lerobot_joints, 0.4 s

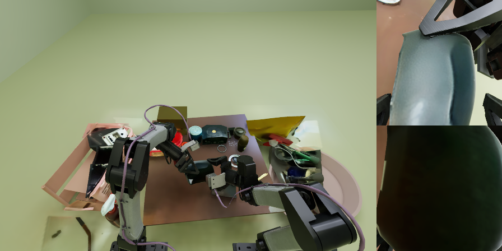R joints 15 82 19 33 -33 -87, 299 -52 102, 56 72 -41, 51 10 86, 85. L joints -13 112 81 -67 52 55, 295 23 130, -27 -75 -60, -81 -17 57, 90. Camera -122 32 818, 70 2 -72, 1 -100 -1
{"right_j1.pos": 15.3, "right_j2.pos": 81.8, "right_j3.pos": 19.3, "right_j4.pos": 33.1, "right_j5.pos": -33.3, "right_j6.pos": -87.0, "right_grip.pos": 95, "left_j1.pos": -13.3, "left_j2.pos": 112.2, "left_j3.pos": 80.7, "left_j4.pos": -66.8, "left_j5.pos": 52.5, "left_j6.pos": 55.2, "left_grip.pos": 100}

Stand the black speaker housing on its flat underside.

{"right_j1.pos": 15.3, "right_j2.pos": 81.8, "right_j3.pos": 19.3, "right_j4.pos": 33.1, "right_j5.pos": -33.2, "right_j6.pos": -87.0, "right_grip.pos": 78, "left_j1.pos": -15.4, "left_j2.pos": 111.3, "left_j3.pos": 77.2, "left_j4.pos": -59.5, "left_j5.pos": 54.4, "left_j6.pos": 49.5, "left_grip.pos": 100}
